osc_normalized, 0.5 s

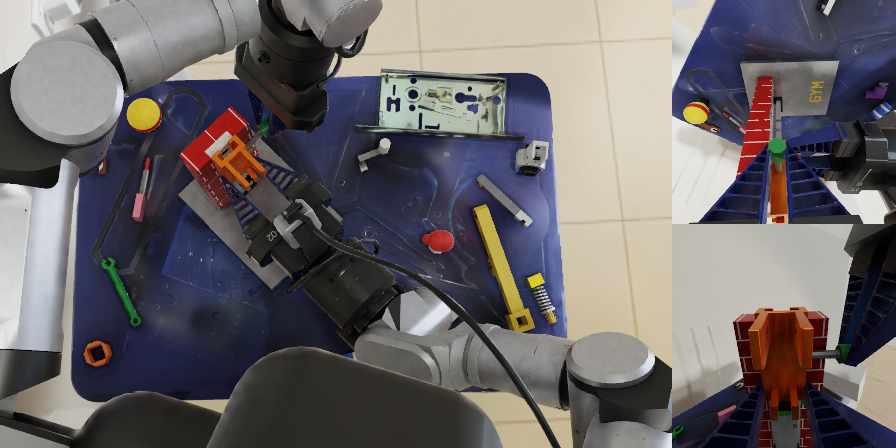R 347 184 173, 48 88 1, 88 -48 -1, 38. L 403 161 204, -24 13 -96, -48 -87 0, 16. Camera 138 -1 1166, 18 5 -98, 28 -96 0

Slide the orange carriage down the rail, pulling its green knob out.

[0.000, 0.000, -0.038, 0.000, 0.000, 0.000, 1.00, 0.000, 0.001, -0.042, 0.000, 0.000, 0.000, 1.00]
